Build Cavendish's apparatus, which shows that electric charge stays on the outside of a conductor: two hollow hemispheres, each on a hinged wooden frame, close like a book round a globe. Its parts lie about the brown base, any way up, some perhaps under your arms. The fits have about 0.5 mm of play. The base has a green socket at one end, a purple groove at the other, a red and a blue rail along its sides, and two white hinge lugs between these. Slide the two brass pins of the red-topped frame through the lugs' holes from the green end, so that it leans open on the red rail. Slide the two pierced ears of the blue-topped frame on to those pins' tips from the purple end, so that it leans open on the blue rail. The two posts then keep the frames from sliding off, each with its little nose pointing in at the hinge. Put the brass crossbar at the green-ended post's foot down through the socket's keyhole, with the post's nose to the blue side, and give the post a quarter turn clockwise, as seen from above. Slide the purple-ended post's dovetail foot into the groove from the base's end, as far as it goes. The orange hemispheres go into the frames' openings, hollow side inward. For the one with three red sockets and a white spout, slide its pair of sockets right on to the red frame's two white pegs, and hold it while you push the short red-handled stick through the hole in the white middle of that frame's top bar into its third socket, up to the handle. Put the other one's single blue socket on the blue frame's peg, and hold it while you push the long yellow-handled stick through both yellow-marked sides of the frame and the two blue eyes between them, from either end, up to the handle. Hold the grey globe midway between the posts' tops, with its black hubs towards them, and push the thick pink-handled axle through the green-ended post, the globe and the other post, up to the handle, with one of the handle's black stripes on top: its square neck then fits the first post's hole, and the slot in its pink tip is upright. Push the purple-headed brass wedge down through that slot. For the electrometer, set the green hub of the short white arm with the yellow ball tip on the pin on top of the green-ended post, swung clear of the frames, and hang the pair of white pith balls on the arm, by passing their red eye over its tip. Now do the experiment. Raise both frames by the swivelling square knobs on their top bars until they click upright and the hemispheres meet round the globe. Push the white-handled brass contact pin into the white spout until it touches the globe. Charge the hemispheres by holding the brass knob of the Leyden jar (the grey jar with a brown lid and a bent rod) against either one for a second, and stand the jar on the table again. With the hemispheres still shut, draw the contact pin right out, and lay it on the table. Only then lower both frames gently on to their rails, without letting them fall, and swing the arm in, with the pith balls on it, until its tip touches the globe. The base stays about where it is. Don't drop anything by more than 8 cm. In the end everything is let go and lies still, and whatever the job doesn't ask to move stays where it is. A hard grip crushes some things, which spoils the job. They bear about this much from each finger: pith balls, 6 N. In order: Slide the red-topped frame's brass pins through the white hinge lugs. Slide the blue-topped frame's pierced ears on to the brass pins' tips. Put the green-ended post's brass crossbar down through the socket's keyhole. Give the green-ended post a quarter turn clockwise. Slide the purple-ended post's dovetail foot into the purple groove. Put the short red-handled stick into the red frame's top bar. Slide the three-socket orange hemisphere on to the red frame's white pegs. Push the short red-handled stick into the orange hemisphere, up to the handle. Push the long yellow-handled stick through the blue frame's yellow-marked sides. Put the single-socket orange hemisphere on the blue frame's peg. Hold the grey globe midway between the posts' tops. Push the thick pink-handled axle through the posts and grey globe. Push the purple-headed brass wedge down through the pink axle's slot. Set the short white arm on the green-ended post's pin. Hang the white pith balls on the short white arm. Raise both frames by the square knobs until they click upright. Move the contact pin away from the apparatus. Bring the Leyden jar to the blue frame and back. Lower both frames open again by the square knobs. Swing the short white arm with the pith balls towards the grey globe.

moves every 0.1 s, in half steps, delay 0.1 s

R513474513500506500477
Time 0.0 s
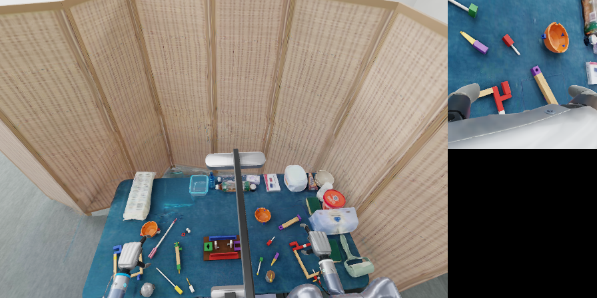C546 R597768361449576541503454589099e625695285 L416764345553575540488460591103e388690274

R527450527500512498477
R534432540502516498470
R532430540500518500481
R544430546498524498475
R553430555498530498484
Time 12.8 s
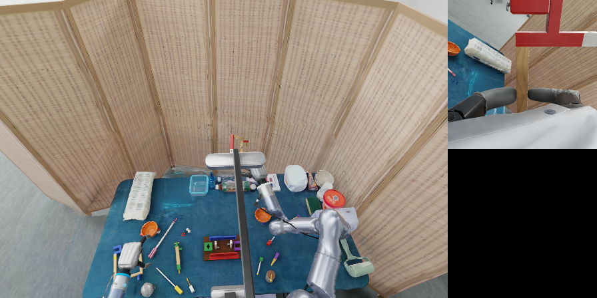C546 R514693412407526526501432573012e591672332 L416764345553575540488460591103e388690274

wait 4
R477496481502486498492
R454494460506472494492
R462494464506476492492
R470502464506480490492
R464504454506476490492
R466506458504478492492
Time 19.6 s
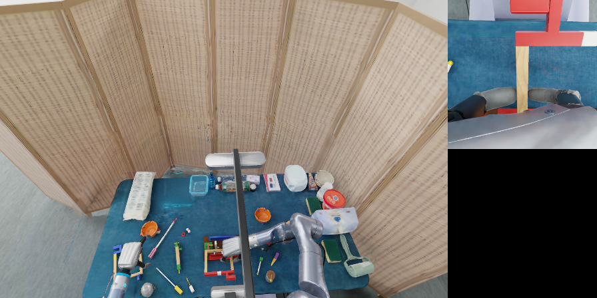C546 R511792343503589455400500494012e578691340 L416764345553575540488460591103e388690274

R510498501
R508498500
R508500500
R510502501
R510500501
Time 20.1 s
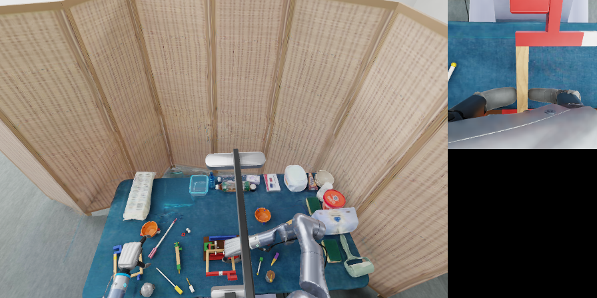C546 R513792343502589455400499494012e579691339 L416764345553575540488460591103e388690274

R512500501
R514500501
R516500501
R516500501
R516502501
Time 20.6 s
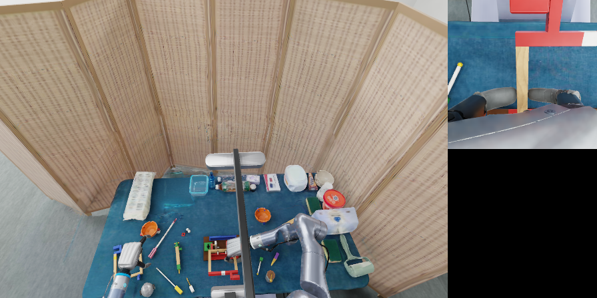C546 R516792343502589455400499494012e581691339 L416764345553575540488460591103e388690274

R512502501
R508502500
R508500500
R508500500
R506502500
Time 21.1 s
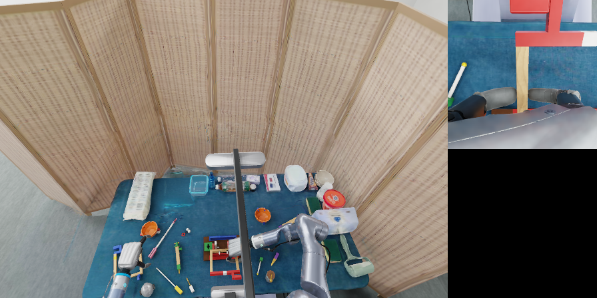C546 R518792343501589455400499494012e582691338 L416764345553575540488460591103e388690274

hold
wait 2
R502506498508502500492
R500512496514502501492
R500508498508502498492
hold
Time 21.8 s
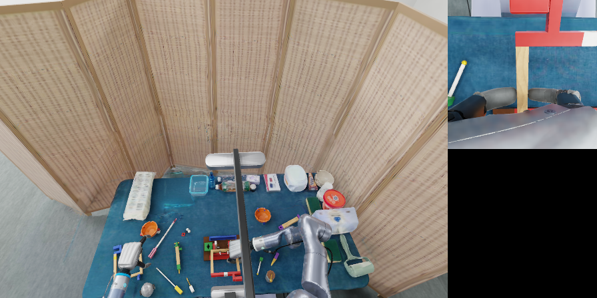C546 R518793343501592461400499495012e584691338 L416764345553575540488460591103e388690274

hold
hold
hold
R500500500500500500516 L478518509494498500488
R500500500500500500516 L455538516488494499488
R500500500500500500512 L447542519488494503494
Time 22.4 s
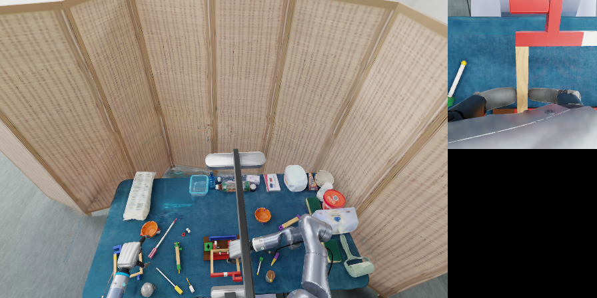C546 R519794343502592461400500495017e584691338 L411768347552577537485465593093e388690276

L451542520488494501488
L449544521488494501488
L451542520488494501500
R500482506 L451542520488496501489
R501466514 L449544521486494501488
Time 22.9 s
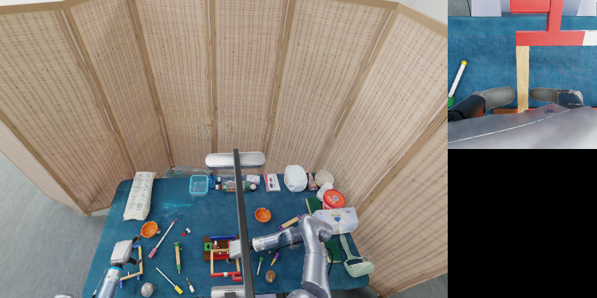C546 R518791343501592461400499495017e585689337 L398779352551580531480476595071e389692280

R501462518 L449544519488494501495
R525468523504508498500 L451544518488494501489
R551472529506516496500 L447546517486494501488
R559476531504520496500 L451542520486494501495
R559478529504520496500 L451542518488496503488
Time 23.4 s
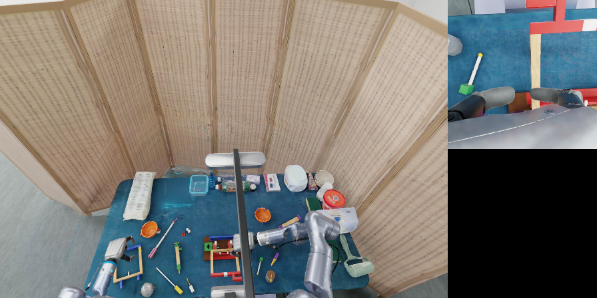C546 R527784350499593464400501505017e590681334 L386789357549584525475487596052e390696286

R563480529506520496500 L451544518488496501488
R568482532506520496500 L449546517486494501500
R543490518502512498500 L469528510492498502500
R541488518502512498500 L469528510492498502488
R551482523504516496500 L459538514488496501488
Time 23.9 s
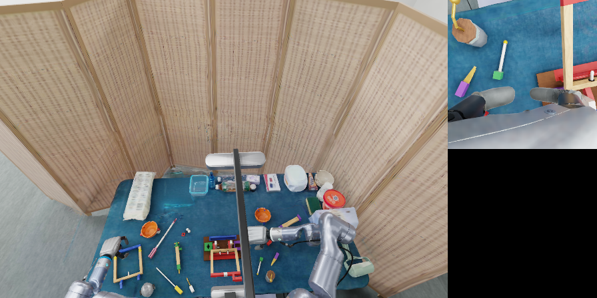C546 R540779356497595468402503518018e597675329 L376798361549585519470495595033e392702290

R568480532506522494500 L449544517486496503495
R541490518504514498500 L469528510492498504500
R541490518504514498500 L488512503
R551484523504516496500 L502502500
R564478531506520496500
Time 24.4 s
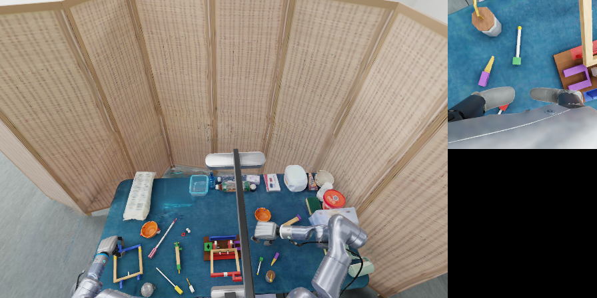C546 R551776362496596473405505531018e601672325 L370803362547587516469500595030e393707293

R541488518504512498500
R543488518504514496500
R553484525504518496500
R566480533506522496500
R541488518504512498500
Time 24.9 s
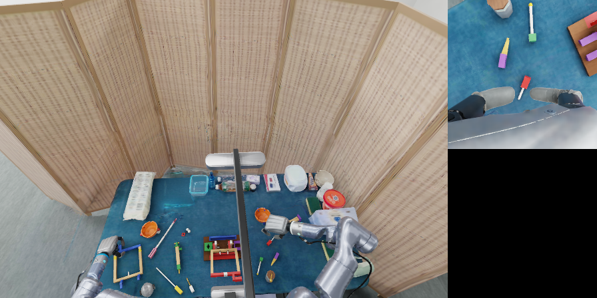C546 R564772368495597478411505544018e605668320 L371803362547587516469500595030e393707293

R541488518504512498500
R553484523504516496500
R565482529506520496500
R543488518504514498500
R533490514502510498500
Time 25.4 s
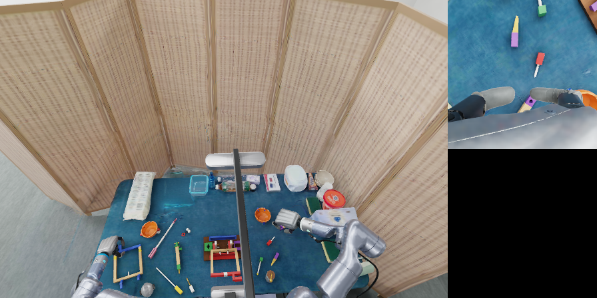C546 R576768373495598482417505555018e607666317 L371803362547587516469500595030e393707293

R531490516502510498500
R533492516504510498500
R527494511502508498500
R522494509502506498500
R518494509502506498500
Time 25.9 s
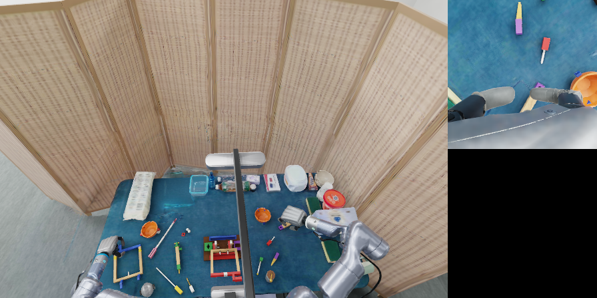C546 R582766376495599485421505561018e608665315 L371803362547587516469500595030e393707293

R516496505
R516496505502504500500
R516496505502506500500
R516496507
R508498504
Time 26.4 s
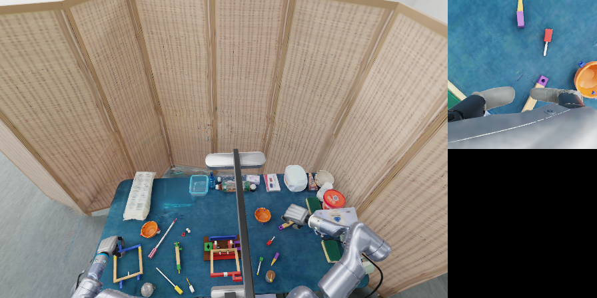C546 R585765378494599486423505564018e608664314 L371803362547587516469500595030e393707293

R504500502
hold
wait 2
L502506502
L506510502
L508514502
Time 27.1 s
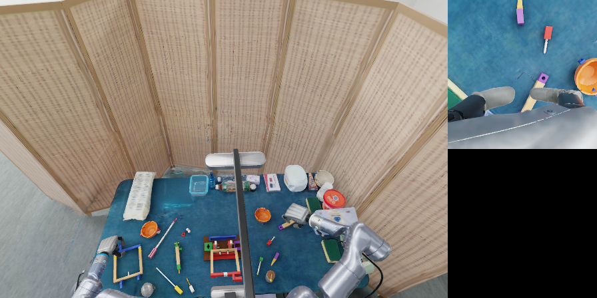C546 R586765378495599486423505564018e608664314 L371804363547587516469500595030e394708293

L508514502
L508514502
L508514502
L508514502
L506510502
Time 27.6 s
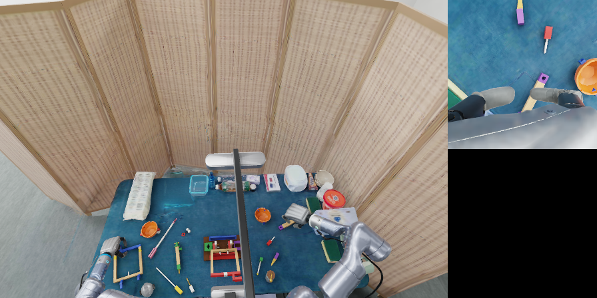C546 R586765378495599486423505564018e608664314 L373807363547587516469500595030e395711293

L506510502
L506512502
L508514502
L504510502500500500489
L502506502500500500489
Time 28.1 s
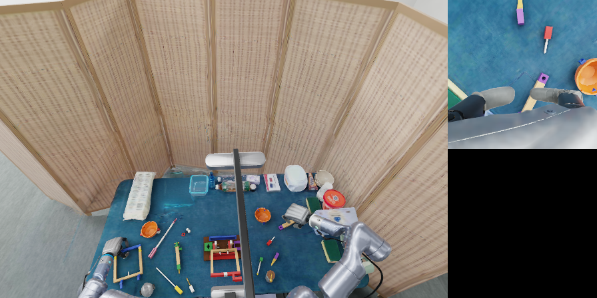C546 R586765378495599486423505564018e608664314 L374809364547587516469500595024e396713294

L500504500
L502506498
L502508498
L502508498
L500506498
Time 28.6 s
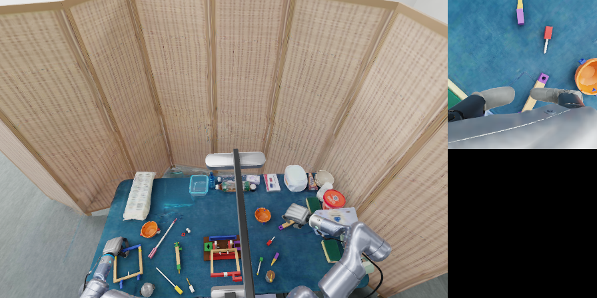C546 R586765378495599486423505564018e608664314 L374810364547587516469499595019e396714294

L500504496
L502504496
L502504496
L502504496
L502504496
L502504496
L500500500
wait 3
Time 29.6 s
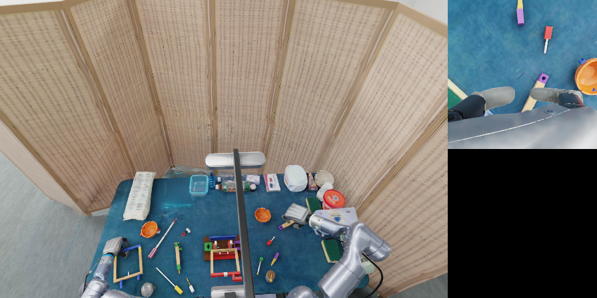C546 R586765378495599486423505564018e608664314 L374810364547587516469499595019e396714294

L500500500500500500483
L500500500500500500483
L500498502502500500493
L500498502502500500493
L500498502502500500493
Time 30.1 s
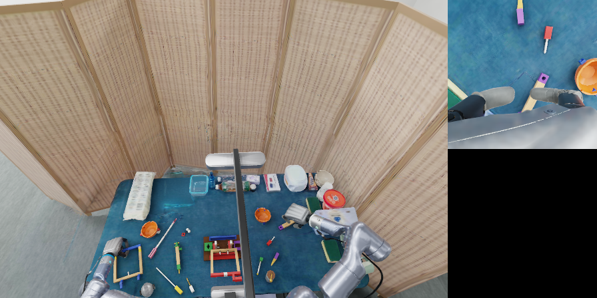C546 R586765378495599486423505564018e608664314 L374810364547587516469499595012e395712294

L500476502
L500454500
L496438504
L498438506
L500462506
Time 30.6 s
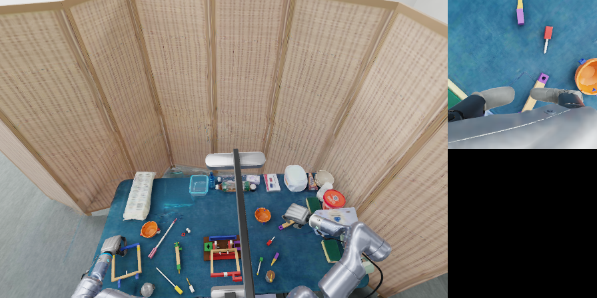C546 R586765378495599486423505564018e608664314 L374800364547587516469499595012e393705293

L500484504
hold
L498496504
L496496504
L496496504
L498496504
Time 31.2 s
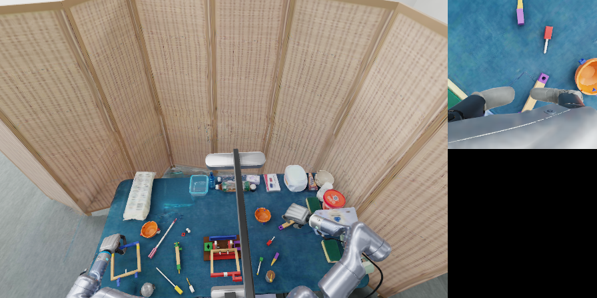C546 R586765378495599486423505564018e608664314 L374799364547587516469499595012e392701293

hold
hold
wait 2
L536474510502502500493
L571448522506504500493
L594432533510504497493
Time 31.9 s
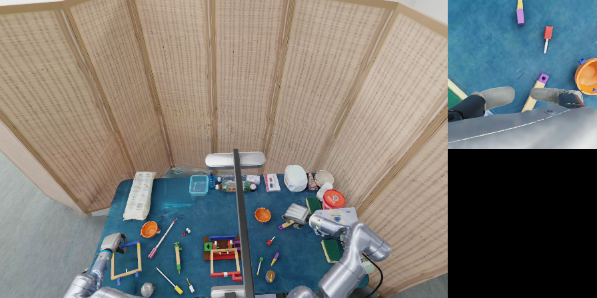C546 R586765378495599486423505564018e608664314 L380794366545587517471497596012e392697294

L595432531510504499493
L597434531510504499493
L599436531510504497493
L587452526508504496493
L575464524508504498493
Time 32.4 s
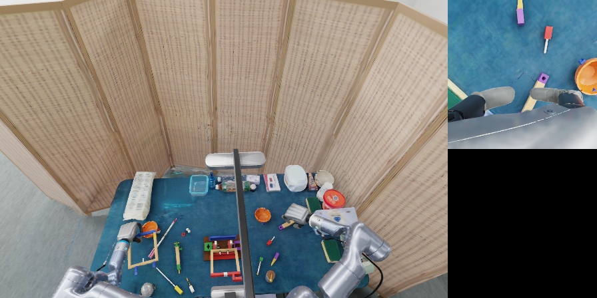C546 R586765378495599486423505564018e608664314 L402779373546586522474489596012e393685296

L569468522508504498493
L543480514
L543484514504502498493
L553484517504502502493
L577478522508506498493
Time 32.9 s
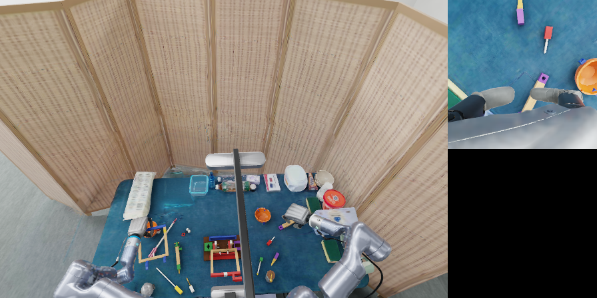C546 R586765378495599486423505564018e608664314 L415774378545586525477484596012e394685300

L549486515506504498493
L547492512504502498493
L557490517506502500493
L579484522508504498493
L547490514
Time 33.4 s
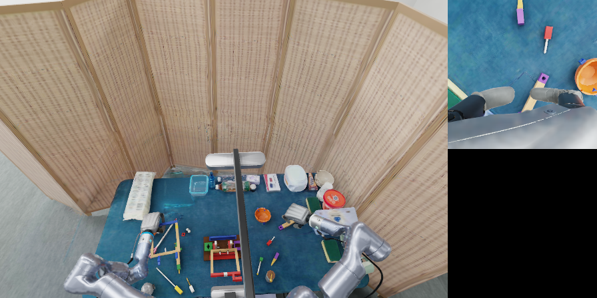C546 R586765378495599486423505564018e608664314 L431770382546584528480478596012e398688307

L547490514504504498493
L555490519506504500493
L577486522508506498493
L549492513
L547492512504502498493
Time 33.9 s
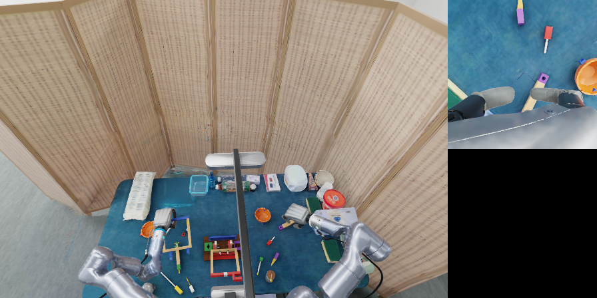C546 R586765378495599486423505564018e608664314 L443768386547583530483475595012e402693313

L555490519506502500493
L577486522506504500493
L547490512
L547492514504504498493
L555496519506504500493
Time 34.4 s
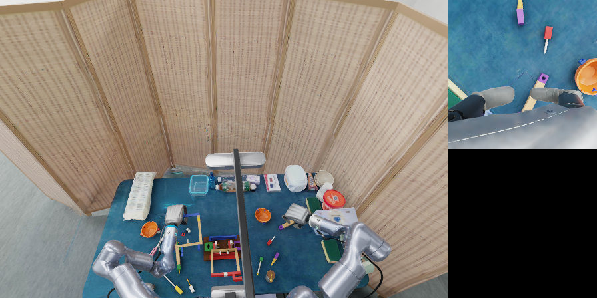C546 R586765378495599486423505564018e608664314 L454766390546583533485471594012e409697319

L575492522508504500493
L547494514
L547498514506502498493
L555504519506502500493
L575506522506506500493
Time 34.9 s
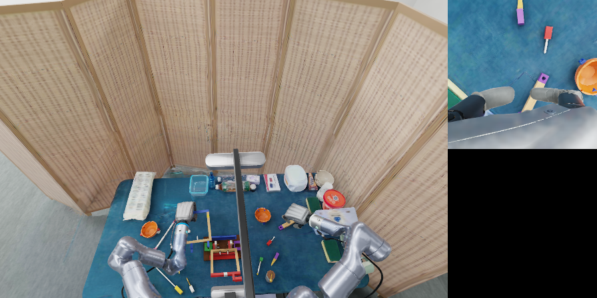C546 R586765378495599486423505564018e608664314 L469765395546581536488466593012e417703325

L545502514
L541506514506502500493
L553514519506502500493
L573516520506504500493
L545508512
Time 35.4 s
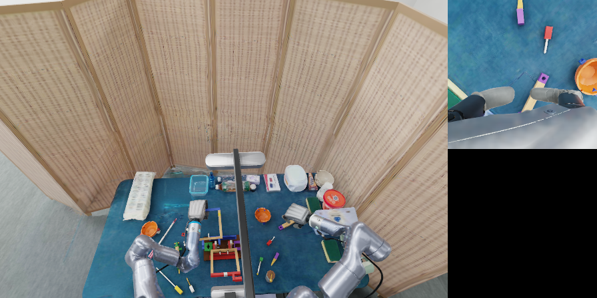C546 R586765378495599486423505564018e608664314 L483767400547580538491461592012e429710329

L543514512504502500493
L551520521506502502493
L571526520506506500493
L561532517508504500493
L547538512506502500493
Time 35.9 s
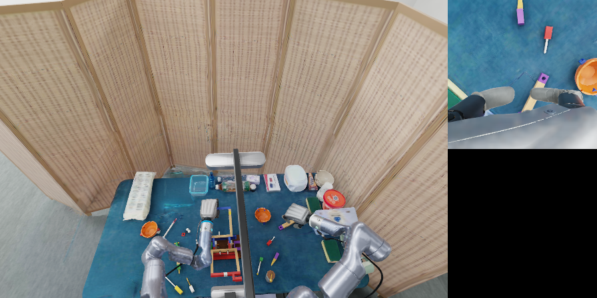C546 R586765378495599486423505564018e608664314 L498774404547578542493456590012e442718330

L536536510
L526526507502502502493
L516524505
L508524502
L504524498
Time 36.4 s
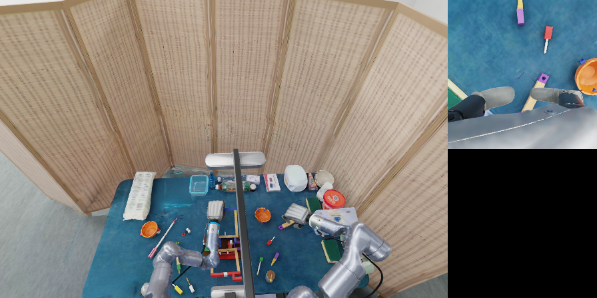C546 R586765378495599486423505564018e608664314 L502780406547577542494455589012e449723328

L504518498
L504516498
L504516500
L504516500
L504516500e518502499
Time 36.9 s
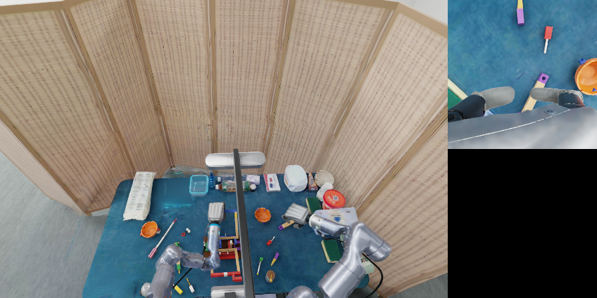C546 R586765378495599486423505564018e608664314 L503784406547577542494455589012e451726326

L504510498e516498501
L502504498
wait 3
L496500500
L492500500500500498493
L490500499
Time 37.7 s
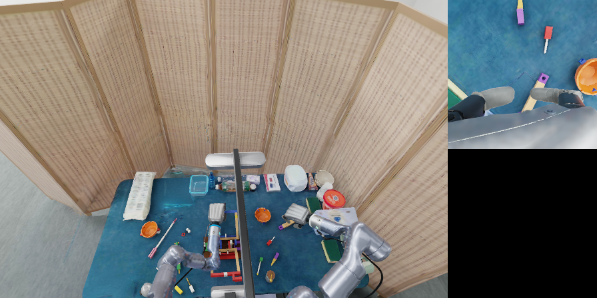C546 R586765378495599486423505564018e608664314 L503785406548577542494455589012e453726326

L488500499
L492500500
L492498500
L492498500
L490500501
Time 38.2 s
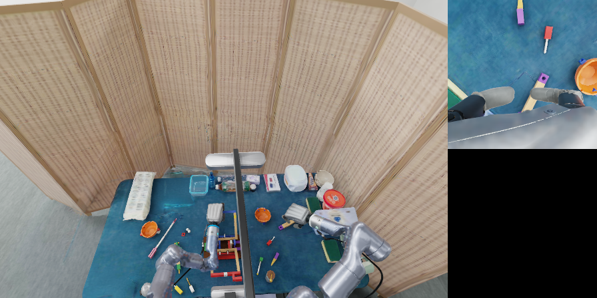C546 R586765378495599486423505564018e608664314 L501785406548577542494455589012e451725326

L490500499e500490506
L490500499e500490506
L492500500
L492500500
L494500500
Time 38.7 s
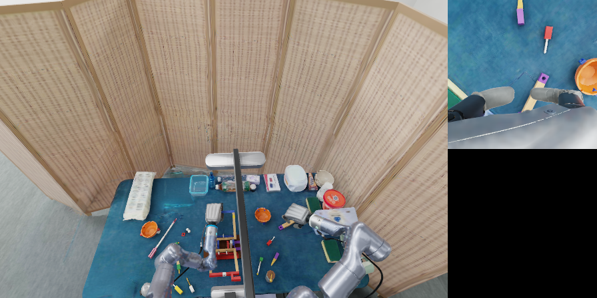C546 R586765378495599486423505564018e608664314 L499785405548577542494455589012e451724327

L496502500
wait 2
L498506502496500500493
L498512504492500500493
L498516506488500499493
L500510504492500502493
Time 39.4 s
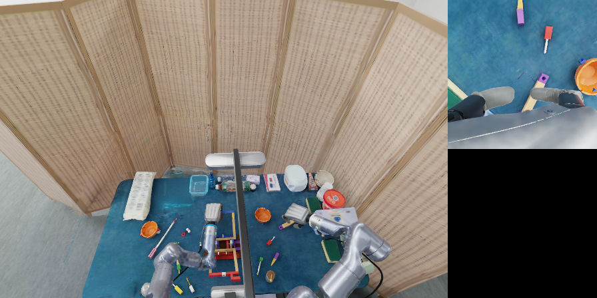C546 R586765378495599486423505564019e608664314 L499786406548578539494459591012e450724328

L500504502
hold
hold
hold
R475510489506492498500
R447520479510484497500
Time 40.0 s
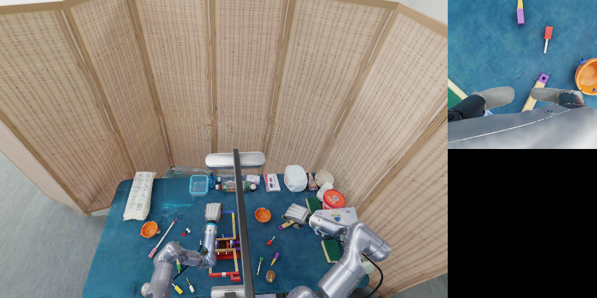C546 R583766377497599490421504561019e609665314 L499787406548579538494460592012e450723328

R429524470510482501500
R457512484506490500500
R459514482506490500505
R447518481512484499505
R429524470512482501500
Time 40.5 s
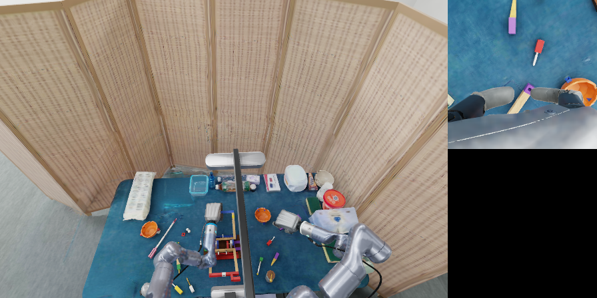C546 R570771371500600499413501548019e610669314 L499787406548579537494460592012e450723328

R457514484506490500500
R459514482504490500500
R449518481510484499500
R429524470512482501500
R459514482506490500500
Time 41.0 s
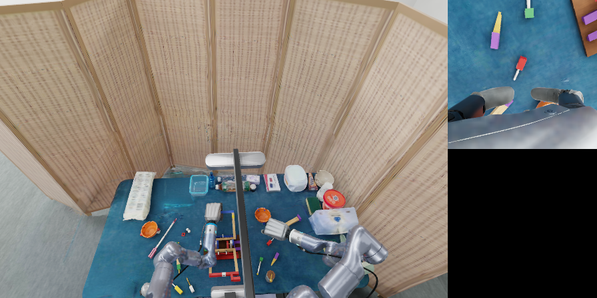C546 R558775367502600508407499537020e611675316 L499787406548579537494460592012e450723328

R457514482504490500505
R447518481512484497505
R429524470512480501500
R459514482506490502500
R459514482506490500505
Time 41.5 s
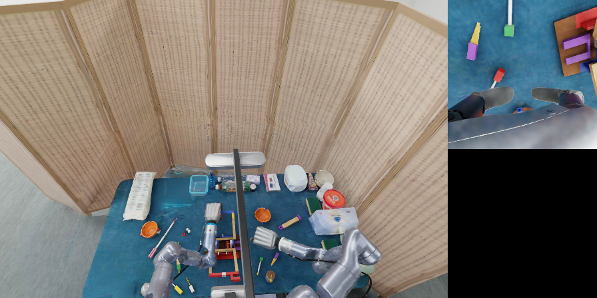C546 R546780361501599515403497526021e612683318 L499787406548579537494460592012e450723328

R447518479510484497505
R430524468510480499500
R457514484506490500500
R457514482506490500500
R447518481510484499500
